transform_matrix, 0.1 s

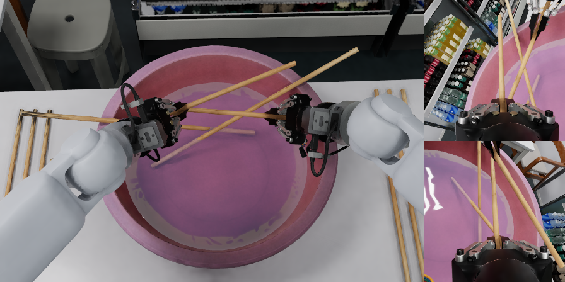R 705 -94 187, 52 44 -73, 85 -15 51, 9. L 718 68 218, 65 -45 -62, -76 -30 -58, 9. Camera 167 54 1150, 45 -3 -89, -7 -100 0
right matrix: -0.113 0.847 0.520 0.705 0.888 -0.149 0.436 -0.094 0.446 0.511 -0.735 0.187; gripper: 0.009
left matrix: -0.070 -0.759 0.648 0.718 -0.843 -0.302 -0.446 0.068 0.534 -0.577 -0.618 0.218; gripper: 0.009

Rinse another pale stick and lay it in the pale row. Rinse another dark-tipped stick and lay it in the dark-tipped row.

right matrix: 0.063 0.797 0.601 0.734 0.821 -0.383 0.423 -0.072 0.568 0.466 -0.678 0.219; gripper: 0.000
left matrix: 0.052 -0.691 0.721 0.737 -0.755 -0.500 -0.425 0.058 0.654 -0.522 -0.548 0.253; gripper: 0.000
